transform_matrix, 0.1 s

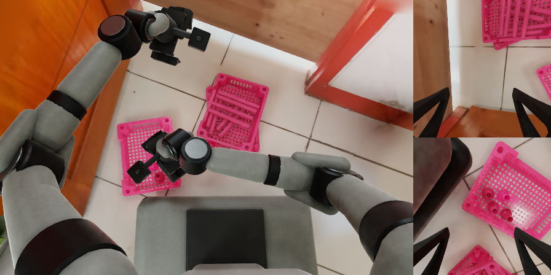R 286 161 164, -15 17 -97, 76 65 0, 89. L 580 107 310, 25 -34 -91, -86 34 -37, 89. Camera 121 57 942, 30 -2 -95, -1 -100 1
right matrix: -0.631 0.761 -0.149 0.286 0.742 0.648 0.170 0.161 0.226 -0.004 -0.974 0.164; gripper: 0.089
left matrix: -0.437 -0.863 0.255 0.580 -0.876 0.343 -0.340 0.107 0.206 -0.371 -0.905 0.310; gripper: 0.089

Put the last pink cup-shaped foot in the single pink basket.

done
